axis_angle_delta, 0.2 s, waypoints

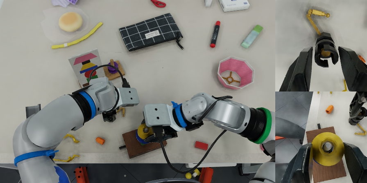R 228 -14 110, -1 72 -69, 100 1 -1, 44. L 317 79 42, 1 0 -100, -99 -10 -1, 35. Camera 76 32 671, 43 -7 -90, -15 -99 0

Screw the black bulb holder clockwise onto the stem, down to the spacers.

right position: -0.2 0.2 -0.2; rotation: -0.20 -0.63 0.75 1.5; gripper: 3.8
left position: 0.2 0.7 -0.3; rotation: 0.74 -0.02 0.67 1.5; gripper: 0.0
